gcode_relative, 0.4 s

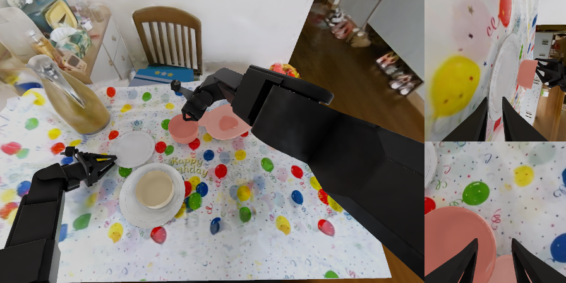R 660 113 52, 12 49 -86, 94 -35 -7, 41. L 485 358 26, 61 -63 -47, 34 -33 88, 17. Base. Camera 219 23 605, 51 0 -86, 1 -100 0

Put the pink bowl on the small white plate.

T1 G91 G1 X-2.5 Y-2.7 Z-6.6 A-0.9 B0.0 C0.2 S41.9
T2 G91 G1 X0.0 Y0.0 Z0.0 A0.0 B0.0 C0.0 S18.6
